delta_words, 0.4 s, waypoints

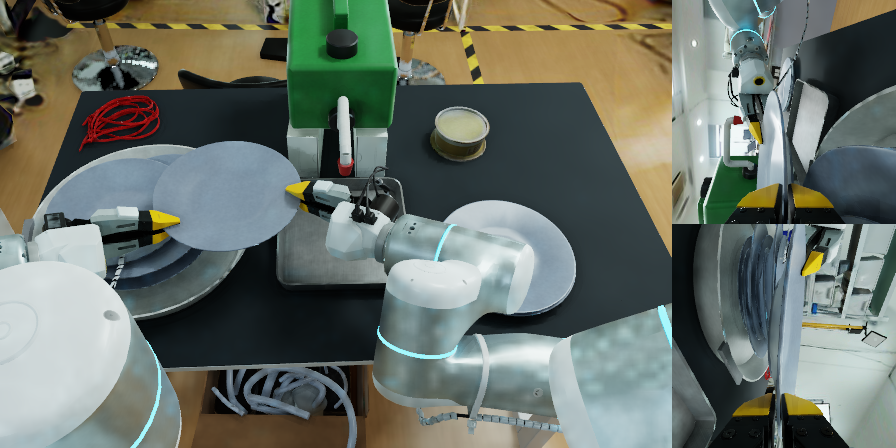R -64 706 641, -86 20 47, -21 -98 4, 4. L -252 705 569, 88 23 40, -18 97 -16, 4. Camera 845, 1 78 63, 100 -1 0

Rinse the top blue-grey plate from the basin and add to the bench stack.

R right 24 down 6 near 2 ccw 1 tipright 1 close 4 L right 26 down 2 near 5 ccw 1 tipright 1 close 4
